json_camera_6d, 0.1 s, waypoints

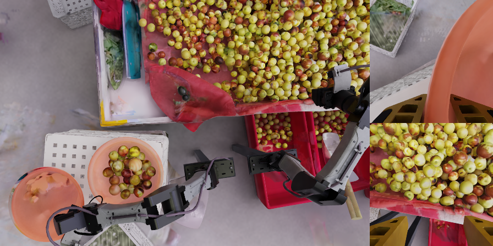R 468 -115 954, -15 -44 88, 97 -23 5, 50. L -408 370 1069, -50 39 77, -84 -44 -32, 16. Camera 1312, 2 -1 -100
{"right": {"position": [0.468, -0.115, 0.954], "rotation": [-0.187, -0.866, -0.464, 0.971, -0.234, 0.046], "gripper": 0.050}, "left": {"position": [-0.408, 0.370, 1.069], "rotation": [-0.216, 0.805, -0.552, -0.838, -0.443, -0.319], "gripper": 0.016}}

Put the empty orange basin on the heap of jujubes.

{"right": {"position": [0.467, -0.114, 0.954], "rotation": [-0.197, -0.864, -0.464, 0.969, -0.243, 0.039], "gripper": 0.050}, "left": {"position": [-0.407, 0.371, 1.068], "rotation": [-0.219, 0.809, -0.546, -0.841, -0.440, -0.314], "gripper": 0.000}}
